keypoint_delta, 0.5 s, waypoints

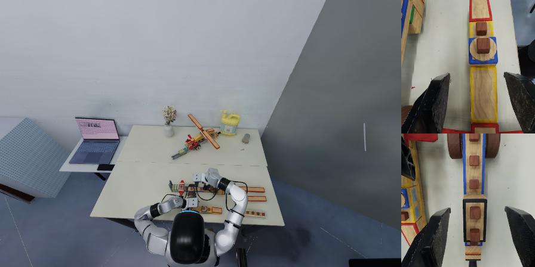R 17 931 367, -25 97 2, 4 -1 100, 51. L -24 991 255, 72 69 3, -3 8 -100, 53. Camera 1066, 0 76 65, 100 1 0

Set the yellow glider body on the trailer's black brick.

R500500499499501497500500506 L508509501496498490497509482
